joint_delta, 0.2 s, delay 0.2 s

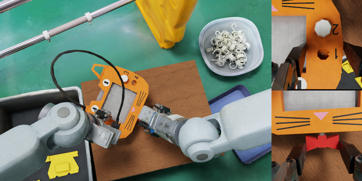R joints 4 49 -88 118 76 -26 48, 381 -28 230, 52 29 -80, 77 -58 28, 49. L joints 11 -36 54 -116 20 25 58, 364 100 248, 18 -25 -95, -77 57 -29, 55. Camera 114 61 1193, 35 -8 -94, -21 -98 0

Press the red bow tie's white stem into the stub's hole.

R512510493499506510503486 L501500500499499499499486
